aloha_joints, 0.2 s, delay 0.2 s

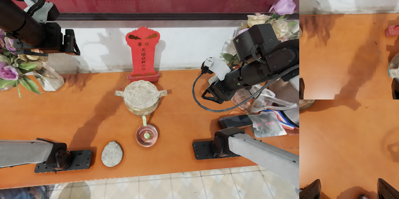R joints 11 51 60 -75 -8 -31, 174 -253 210, 35 21 -91, 68 -73 9, 62. L joints -17 77 98 -83 -7 -14, 274 246 317, 47 -2 -88, -2 -100 1, 98. Camera -80 -1 566, 54 -6 -84, -7 -100 3
[-0.295, 1.342, 1.702, -1.448, -0.115, -0.248, 1.00, 0.192, 0.898, 1.040, -1.316, -0.140, -0.548, 0.63]

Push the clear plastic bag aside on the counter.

[-0.295, 1.342, 1.702, -1.448, -0.115, -0.248, 1.00, -0.417, 0.904, 1.149, -1.461, -0.304, -0.679, 0.72]
